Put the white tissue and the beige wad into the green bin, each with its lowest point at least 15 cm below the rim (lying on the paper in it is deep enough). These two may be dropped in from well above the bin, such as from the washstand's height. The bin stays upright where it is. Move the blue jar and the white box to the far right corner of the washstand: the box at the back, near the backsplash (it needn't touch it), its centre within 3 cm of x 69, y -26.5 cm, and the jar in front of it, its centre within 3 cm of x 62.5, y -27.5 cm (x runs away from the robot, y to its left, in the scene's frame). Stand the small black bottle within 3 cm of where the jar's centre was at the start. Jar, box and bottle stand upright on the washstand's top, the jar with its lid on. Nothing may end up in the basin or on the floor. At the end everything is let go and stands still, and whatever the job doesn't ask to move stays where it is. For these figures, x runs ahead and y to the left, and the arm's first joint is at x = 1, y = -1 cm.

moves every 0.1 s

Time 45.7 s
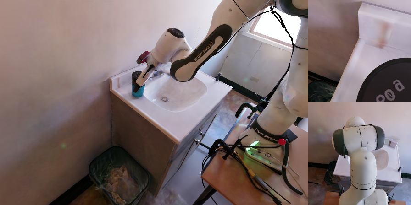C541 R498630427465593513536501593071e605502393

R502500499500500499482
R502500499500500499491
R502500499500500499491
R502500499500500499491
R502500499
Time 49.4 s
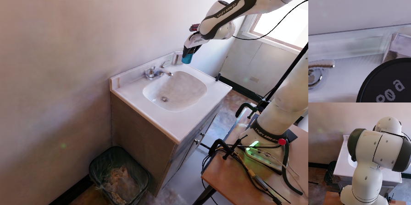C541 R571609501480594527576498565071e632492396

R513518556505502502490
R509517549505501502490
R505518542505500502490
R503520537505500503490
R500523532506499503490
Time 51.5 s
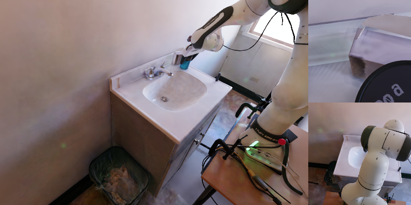C541 R576630519479593531578497563078e624504415

hold
R500498499
R500497499
R500497499
R500498498
R501498498
R501498498
R501498498
R501498498
R501498498
R501498498
R501499498
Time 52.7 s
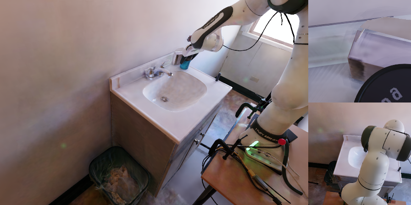C541 R575629520478592532578497563079e624504416

R501500497
R501501497
R501501497
R501501498
hold
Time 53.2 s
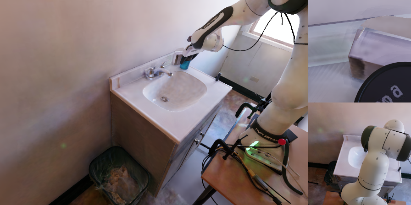C541 R576630519478592531578497563079e624504415

hold
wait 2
R505494492
R510489485
R514481480
R517475477
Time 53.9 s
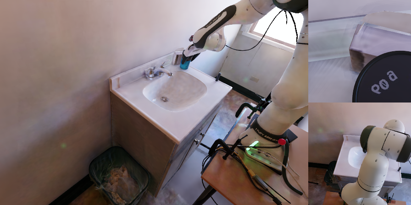C541 R578627516478592531578497563079e626501412

R516462477
R516453477
R518446477497499499500
R522443476496497498500
R534450472493497497500
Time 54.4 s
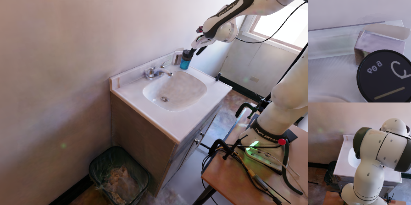C541 R584610509477593529576499565079e634493398

R544459469492497497500
R555473467491498495500
R561482467492499494500
R563491466492500493491
R563496466492500493491
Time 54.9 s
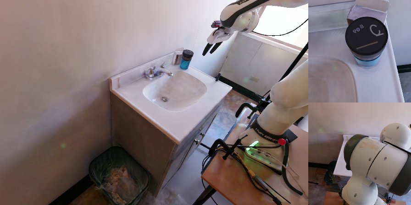C541 R603600498481597518575502566073e644489384

R562503467492501492482
R562507468492502491482
R560516471491502489482
R558524474490503488490
R546530482490503488500
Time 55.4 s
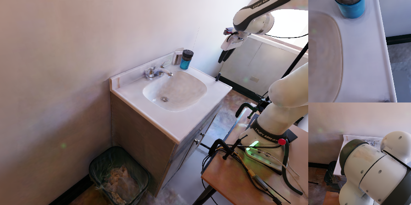C541 R625605487492599507576502565047e648488377

R534533489490503489500
R520525498493503492500
R512517504495504494500
R508509507498504495500
R507503509499504496500
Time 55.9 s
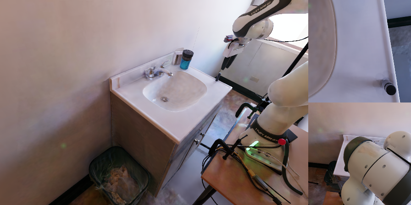C541 R630612482497600500576502565047e647488380

R507500510500504496500
R507500510500504496500
R505501509499503497500
R503501507
R501502504
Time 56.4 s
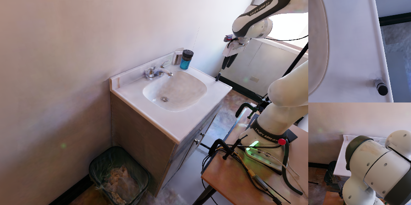C541 R632612485500600500578500563047e647488382

R500501502
hold
R498499499
R498499498
R498499498
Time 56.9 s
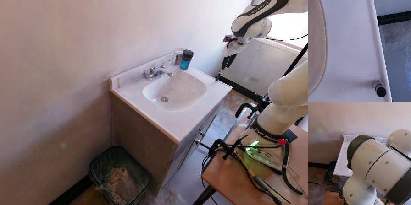C541 R632613485500600499578500563047e646488384

R499499498
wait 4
R496511501
R493523504
R492534506
R492542508
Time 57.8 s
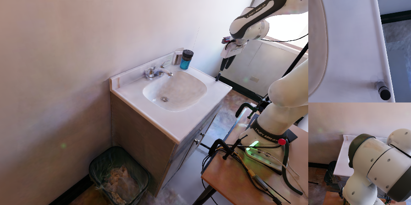C541 R631617485501600498577500564047e645489386

R494545508
R495544507
R496541506
R497539506502501502500
R497528505502501502500
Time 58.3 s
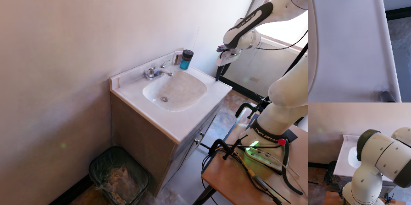C541 R630629486502600498578500563047e642491396

R497518505502500502500
R497510504502500502500
R497506505503500502500
R497504505503500502495
R497505504502500502495
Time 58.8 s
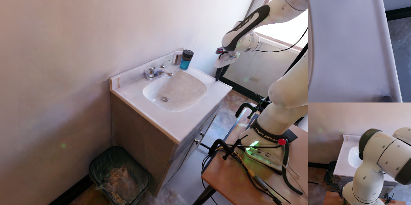C541 R630632487502600499578500562044e641492399

R498505502501499502490
R498505501501498501490
R499503500501498501490
R500501500500499500490
R500500499500499500490
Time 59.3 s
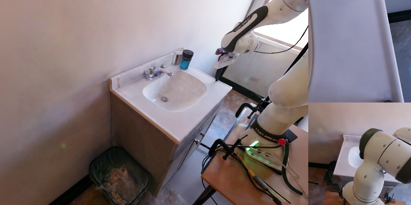C541 R629634487500600500578500563026e640493400

R501499500500500500490
R501499500500500500490
R501499500500500500490
R501499500500500500492
R501499500500500500493
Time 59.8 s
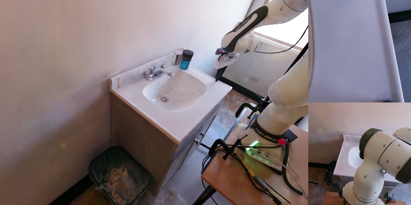C541 R629634487500600500578500563011e640493400

R501499500500500500495
R501499500500500500495
R501499500500500500495
R501499500500500500505
hold
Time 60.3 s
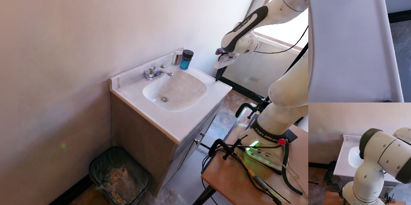C541 R629634487500600500578500563010e640493400

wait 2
R500485500
R500471500
R492451497499499500500
R484435493498497500500
R463435485498496499500
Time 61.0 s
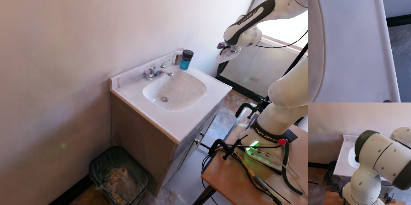C541 R627625488499600500577501564010e642491393

R445442479497495499500
R430458472497496497500
R422470470497496496500
R421481469497497496500
R422487470497498496500
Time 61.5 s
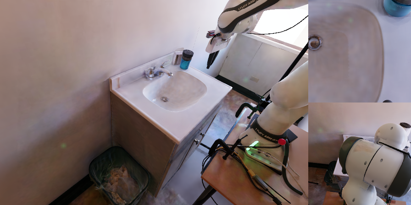C541 R599608477498600498570503571010e643488381

R423491471497499496500
R423493471497499496500
R421497471498499497500
R419500471498499497500
R419504470498500497500
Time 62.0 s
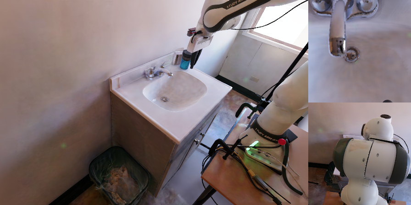C541 R569605464499600498565502576010e638489381

R418505469498500497500
R419507469498500498500
R419508469498500498500
R420511468499500498500
R420513467500500498500
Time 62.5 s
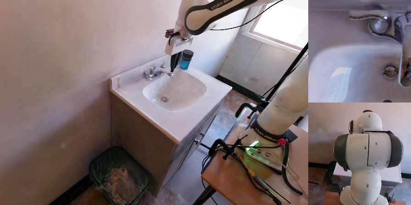C541 R539607449497600497562504578010e628491387

R420516467501500498500
R420518466502500498500
R420524466502500498500
R420529466503500499500
R427540471502500498500
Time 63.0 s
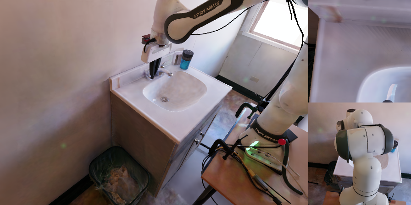C541 R513612433497600498558503581010e615497393

R435550475502501497500
R454553486502502497500
R469553495502502497500
R482543503502503498500
R488533506503503499500
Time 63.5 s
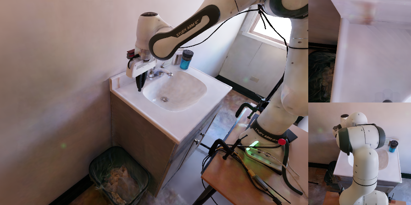C541 R501627426499600497557503582010e602506399

R491523506503503499500
R493518504504502499500
R493512502504502499500
R494509501504502499500
R494507501503503498500
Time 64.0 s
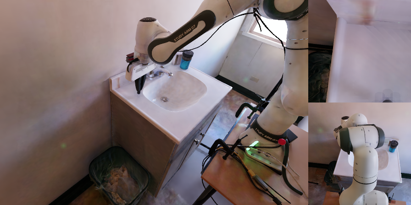C541 R500633427499600497557503582010e600509401

R495506502503503498500
R495506502503503498500
R496506501503503498500
R496506500503502498500
R497504500
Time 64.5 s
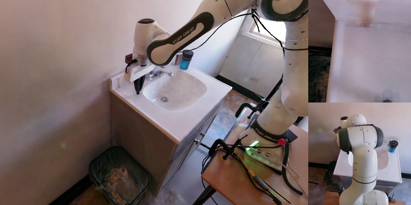C541 R498634427500600499559501581010e598510400

R499502501501501499540
R501500502500500499540
R502499502500500500531
R503499501500500499512
R503499499
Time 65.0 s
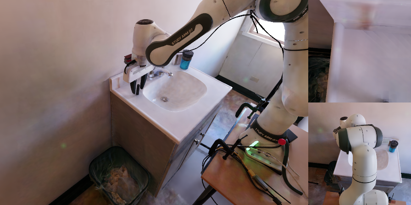C541 R498635428500600500559500581053e597511400

R502499499
R502499499
R501499499
R501499499
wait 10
R501487500
R501475500
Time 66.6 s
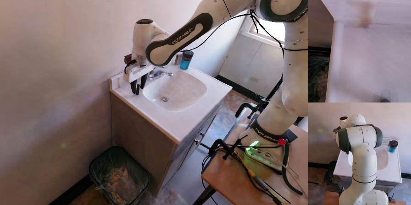C541 R498633427501600500559499581054e598510399

R503461498
R504452497
R508445493
R510442490
R511450489497500501526
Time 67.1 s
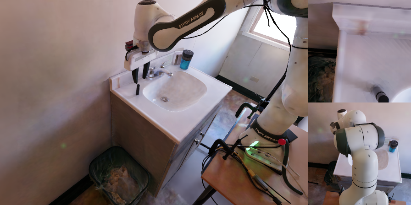C541 R500615427501600503560497580060e605503395

R512459489497499501526
R510477492497498501513
R508492494496498501500
R505501495496498501500
R504505496496498501500
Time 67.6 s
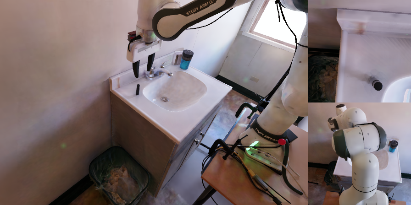C541 R502606425501600503560497580079e609499392

R502505496496498501500
R501504496496498502500
R500502497497498502500
hold
hold
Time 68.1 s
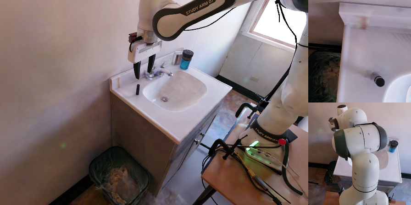C541 R503607424502600499559500581079e610499392

R498500500
hold
hold
hold
hold
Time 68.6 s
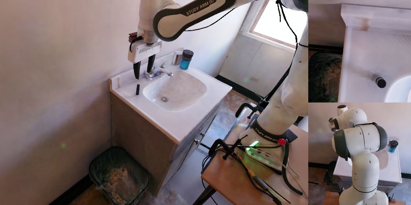C541 R502607424500600499558501581079e610499392

hold
hold
hold
hold
hold
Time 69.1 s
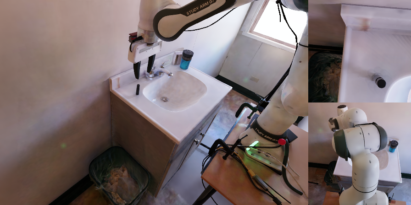C541 R502607424500600499559501581079e610499392

hold
hold
hold
hold
hold
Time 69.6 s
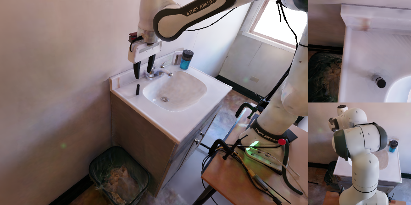C541 R502607424500600499559501581079e610499392

done
